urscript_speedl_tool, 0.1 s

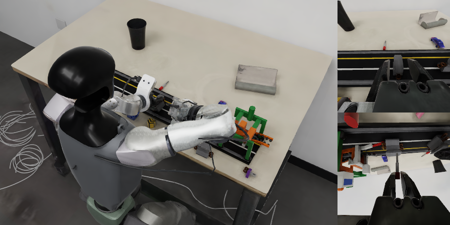R 77 799 762, 26 67 69, -88 -13 46, 10. L -43 852 868, 48 50 72, 83 -1 -55, 38. Camera 923, 0 73 68, 100 0 0

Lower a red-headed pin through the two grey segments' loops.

speedl(in_tool([0.017, 0.014, 0.012, 0.08, -0.03, -0.41]), a=5) # right
rq_move(255) # right
speedl(in_tool([0.005, -0.004, 0.000, 0.04, 0.00, 0.01]), a=5) # left
rq_move(146) # left
